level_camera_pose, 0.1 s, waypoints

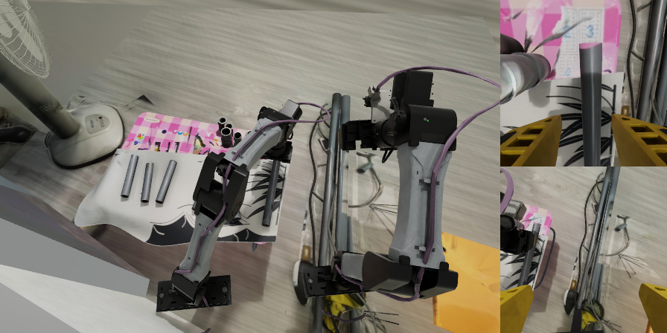R 270 584 394, -2 87 50, 100 -1 4, 94. L 64 830 485, 3 99 17, 98 0 -19, 46. Camera 904, -2 88 48, 100 2 0
R567646348498587550600499504094 L516707371503599517598500481046

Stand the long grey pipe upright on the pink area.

L519708373503599517598500481045
